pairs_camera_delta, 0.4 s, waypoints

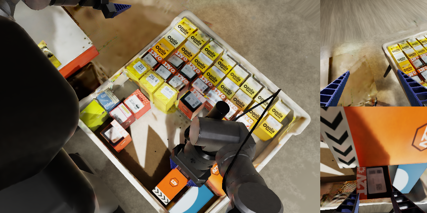R 60 207 1002, -23 47 85, 70 69 -19, 54. L -114 -335 982, 74 -21 64, 44 87 -23, 103. Camera 1104, 0 -26 -96

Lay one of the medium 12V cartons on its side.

R: position x=-1 y=+11 z=+35 rotation rx=+3.0 ry=+3.0 rz=-0.6 grip=-40
